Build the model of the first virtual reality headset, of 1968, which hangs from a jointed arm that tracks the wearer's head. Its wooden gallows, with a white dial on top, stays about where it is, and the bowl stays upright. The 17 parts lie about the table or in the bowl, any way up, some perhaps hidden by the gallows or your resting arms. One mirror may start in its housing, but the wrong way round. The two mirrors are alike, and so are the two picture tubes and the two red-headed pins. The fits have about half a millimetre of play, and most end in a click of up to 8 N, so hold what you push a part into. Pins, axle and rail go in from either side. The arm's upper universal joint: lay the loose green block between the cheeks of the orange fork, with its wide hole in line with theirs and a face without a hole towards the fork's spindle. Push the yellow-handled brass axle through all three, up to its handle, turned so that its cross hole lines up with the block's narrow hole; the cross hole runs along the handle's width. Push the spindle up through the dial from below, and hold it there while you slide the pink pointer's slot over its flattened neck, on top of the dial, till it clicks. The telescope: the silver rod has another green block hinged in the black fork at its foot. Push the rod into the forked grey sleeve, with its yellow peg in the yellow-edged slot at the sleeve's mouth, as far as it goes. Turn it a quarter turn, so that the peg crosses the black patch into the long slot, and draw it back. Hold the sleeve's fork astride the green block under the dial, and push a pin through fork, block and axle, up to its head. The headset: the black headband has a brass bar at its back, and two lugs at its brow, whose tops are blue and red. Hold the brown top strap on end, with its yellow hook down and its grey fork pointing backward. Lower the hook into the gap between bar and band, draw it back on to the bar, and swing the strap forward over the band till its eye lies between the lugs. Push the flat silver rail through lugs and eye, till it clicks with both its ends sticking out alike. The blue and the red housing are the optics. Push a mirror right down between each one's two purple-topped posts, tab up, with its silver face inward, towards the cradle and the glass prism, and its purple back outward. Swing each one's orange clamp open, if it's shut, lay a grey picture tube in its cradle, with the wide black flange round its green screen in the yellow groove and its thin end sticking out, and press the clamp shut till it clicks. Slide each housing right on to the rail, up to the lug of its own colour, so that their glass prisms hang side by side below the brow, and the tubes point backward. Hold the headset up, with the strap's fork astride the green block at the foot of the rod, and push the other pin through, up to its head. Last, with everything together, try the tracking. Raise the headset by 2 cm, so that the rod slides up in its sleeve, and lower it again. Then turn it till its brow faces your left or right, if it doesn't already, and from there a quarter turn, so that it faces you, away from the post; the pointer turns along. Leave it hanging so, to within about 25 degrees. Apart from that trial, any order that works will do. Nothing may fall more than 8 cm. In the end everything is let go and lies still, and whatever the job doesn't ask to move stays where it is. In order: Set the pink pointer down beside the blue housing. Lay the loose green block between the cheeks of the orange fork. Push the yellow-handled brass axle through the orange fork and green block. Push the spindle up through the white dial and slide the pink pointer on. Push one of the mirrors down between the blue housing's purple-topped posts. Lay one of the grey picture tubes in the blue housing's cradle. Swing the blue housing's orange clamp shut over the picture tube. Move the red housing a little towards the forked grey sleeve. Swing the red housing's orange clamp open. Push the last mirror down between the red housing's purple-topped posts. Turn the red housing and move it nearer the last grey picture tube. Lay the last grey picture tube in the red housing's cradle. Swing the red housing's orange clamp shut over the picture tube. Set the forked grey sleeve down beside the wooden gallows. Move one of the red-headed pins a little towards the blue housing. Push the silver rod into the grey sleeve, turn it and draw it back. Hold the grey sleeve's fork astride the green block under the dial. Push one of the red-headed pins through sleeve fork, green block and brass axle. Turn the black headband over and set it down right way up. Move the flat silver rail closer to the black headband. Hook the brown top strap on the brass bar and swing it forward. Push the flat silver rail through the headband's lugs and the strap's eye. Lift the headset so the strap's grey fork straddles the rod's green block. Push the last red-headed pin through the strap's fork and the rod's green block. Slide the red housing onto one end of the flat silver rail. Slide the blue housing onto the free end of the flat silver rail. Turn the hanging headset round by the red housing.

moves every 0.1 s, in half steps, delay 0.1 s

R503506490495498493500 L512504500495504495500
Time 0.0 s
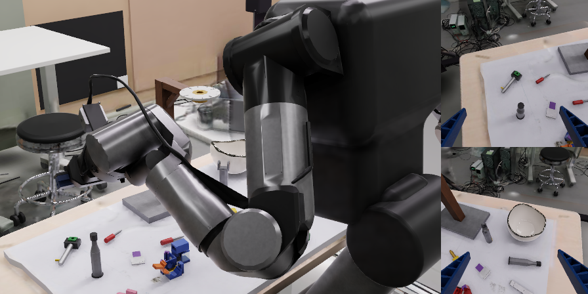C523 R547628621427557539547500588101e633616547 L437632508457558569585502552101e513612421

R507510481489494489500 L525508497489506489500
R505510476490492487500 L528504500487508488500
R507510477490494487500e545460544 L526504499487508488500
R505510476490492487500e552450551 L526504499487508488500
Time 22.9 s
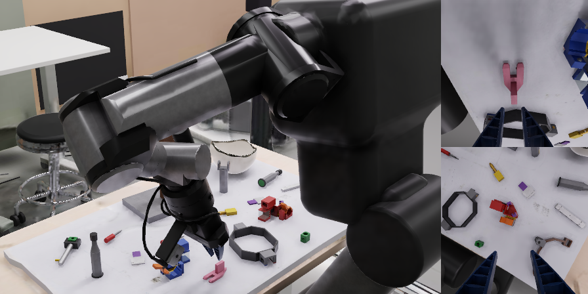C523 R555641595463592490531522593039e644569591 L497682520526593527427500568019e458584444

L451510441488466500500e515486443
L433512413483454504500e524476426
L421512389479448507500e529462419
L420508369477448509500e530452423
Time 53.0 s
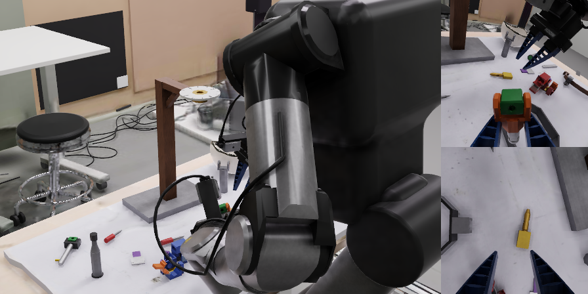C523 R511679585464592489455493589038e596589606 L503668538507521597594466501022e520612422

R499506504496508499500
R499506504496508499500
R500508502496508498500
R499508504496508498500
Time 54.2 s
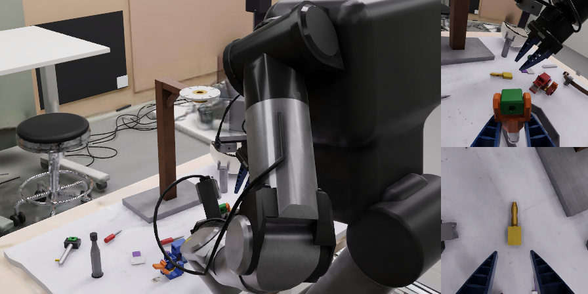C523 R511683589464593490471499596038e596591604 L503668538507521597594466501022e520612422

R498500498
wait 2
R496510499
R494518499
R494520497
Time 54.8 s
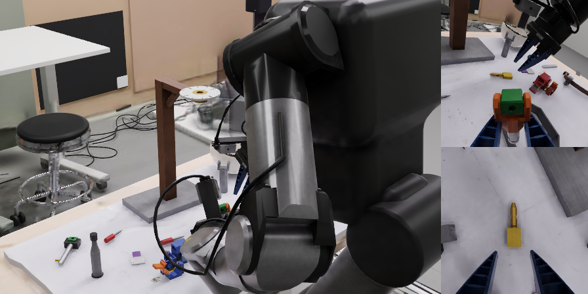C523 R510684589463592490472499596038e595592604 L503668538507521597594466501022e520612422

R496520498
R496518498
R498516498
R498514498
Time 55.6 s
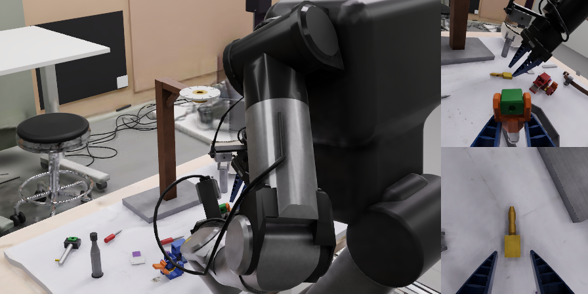C523 R508689589463593490472500596038e592595602 L503668538507521597594466501022e520612422

R500512498
R501512496
R498512498
R498512498
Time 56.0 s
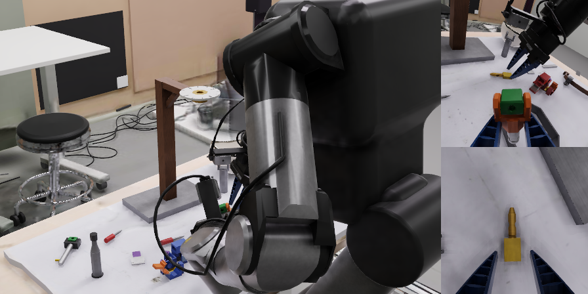C523 R508691589463593490472500596038e591596601 L503668538507521597594466501022e520612422

R500510498
R500510498
R498510498
R499510496
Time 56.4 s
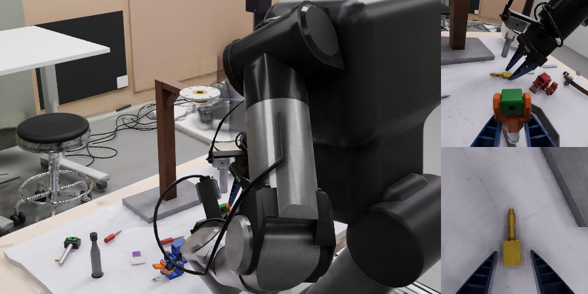C523 R507693588463593490472500596038e590597600 L503668538507521597594466501022e520612422

R500506498498500500463
R502504498500500500463
R502502500500500500476
R502502498500500500482
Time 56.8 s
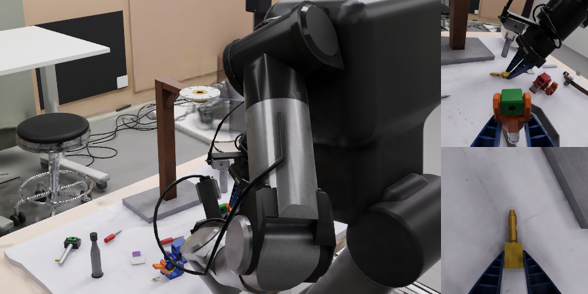C523 R507694588463592489472500596020e590598600 L503668538507521597594466501022e520612422

R504502501500500500482
R504502501500500500482
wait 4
R504490499
R504478499
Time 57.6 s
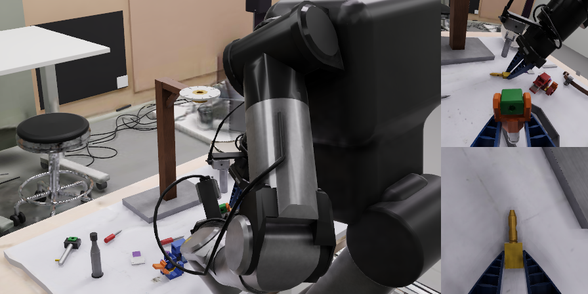C523 R507693588463592489472500596020e590597600 L503668538507521597594466501022e520612422

R500468500498500502490
R496464503
R496464503498500504490
R494474501
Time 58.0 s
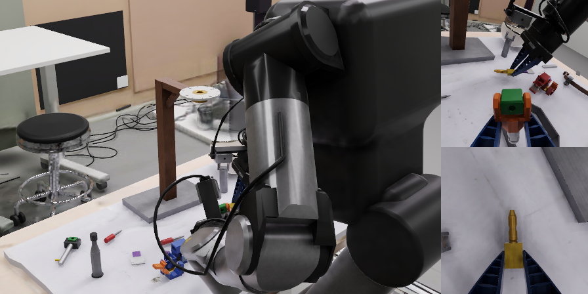C523 R509688587463592487472502596020e593595602 L503668538507521597594466501022e520612422

R488476496493498507490
R484474486487498510490
R482474486484500512490
R484478486484500512490
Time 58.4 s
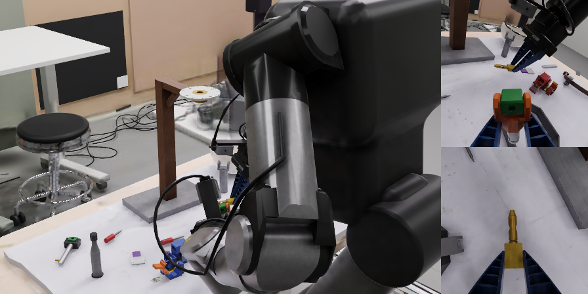C523 R507684585459589481470507595020e595593603 L503668538507521597594466501022e520612422

R483478488484500512490
R484478486482500512490
R482478486482500514490
R485482490487500510490
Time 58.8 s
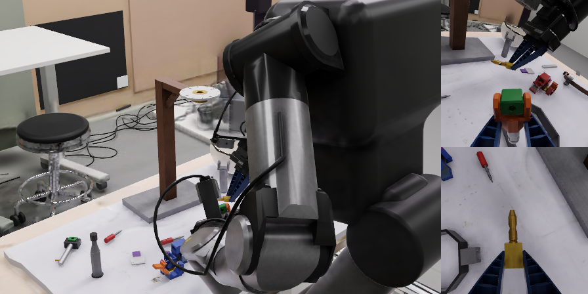C523 R504680580452581468467518593020e597594603 L503668538507521597594466501022e520612422

R487482490487502510490
R484476486482500512490
R484476486480500512490
R485480488485502510490
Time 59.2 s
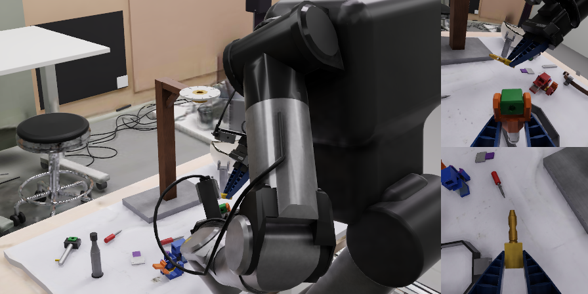C523 R503677578447575460466525591020e599595602 L503668538507521597594466501022e520612422

R485480488485502510490
R486476484482502512490
R484474484480504512490
R488478486485502508490
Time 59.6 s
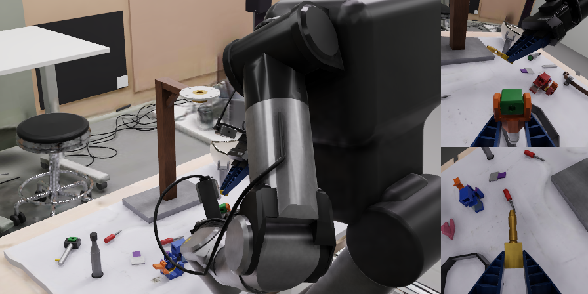C523 R501673575442565452464533587020e600598600 L503668538507521597594466501022e520612422

R487476488485502508490
R485472488482504512490
R486472486480504512490
R487476488483504508490
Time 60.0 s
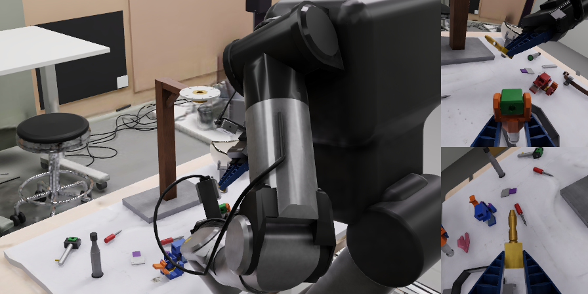C523 R499668571436553444463542583020e601602597 L503668538507521597594466501022e520612422

R485474490483504508490
R485472488481504510490
R487470488481506510490
R489474491483506508490
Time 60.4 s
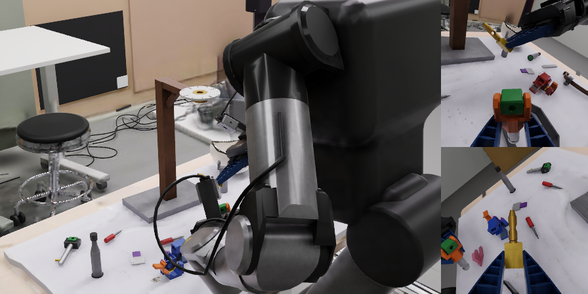C523 R497663569432542440463550578020e602605594 L503668538507521597594466501022e520612422

R489474491483506508490
R487472490481506508490
R487470488481508508490
R489474491483508506490
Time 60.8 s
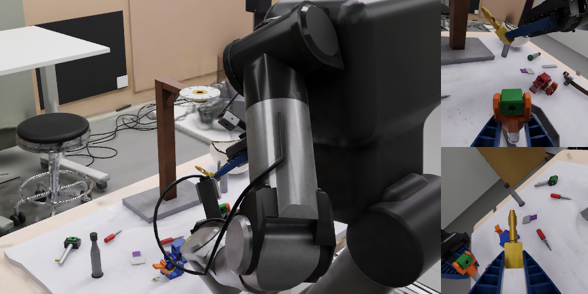C523 R495658566428531438463558573020e602608591 L503668538507521597594466501022e520612422

R489474491483508504490
R487470492481508504490
R485468490479510505490
R489474493483508504490
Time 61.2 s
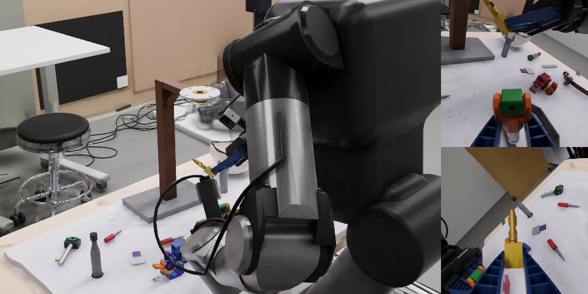C523 R494654565424523439465565567020e604610589 L503668538507521597594466501022e520612422

R489476491484510502490
R487472492480514499490
R488470486478514499490
R491480493488508500490
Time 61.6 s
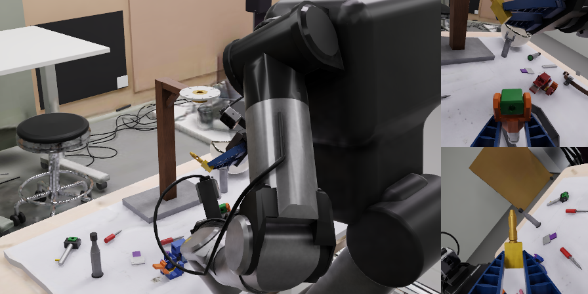C523 R492649563420515443471574561020e606612586 L503668538507521597594466501022e520612422

R491480491486510496490
R487478490481516492490
R492480485483514494490
R494486481485514490490
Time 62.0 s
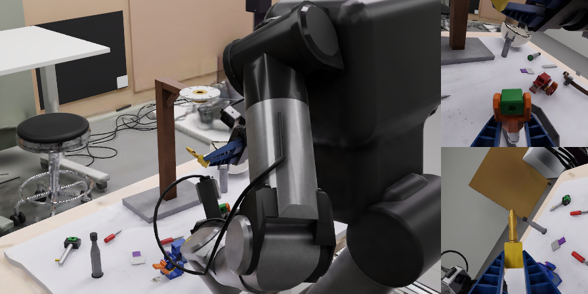C523 R490645560415512449480582553020e610612584 L503668538507521597594466501022e520612422

R494490481488514486490
R497490479490512487490
R498492488493508493490
R500496488495506491490
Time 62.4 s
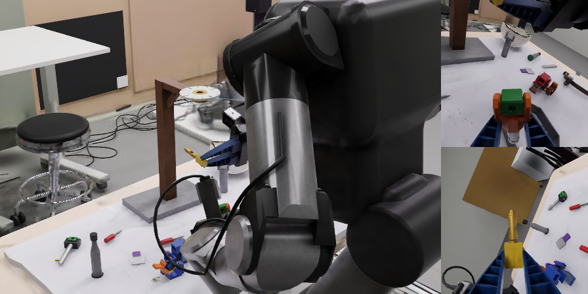C523 R489644557412515456492588548020e613610586 L503668538507521597594466501022e520612422

R498500488495508489490e500476528
R498496484497506490490
R498498486497504490490
R498496488499504492490
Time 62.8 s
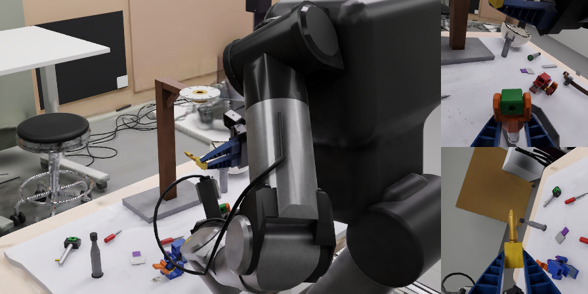C523 R489644555411522460502590544020e613606590 L503668538507521597594466501022e520612422

R497496490499504494490
R497496490499502494490
R497496492501502494490
R497496492501502494490
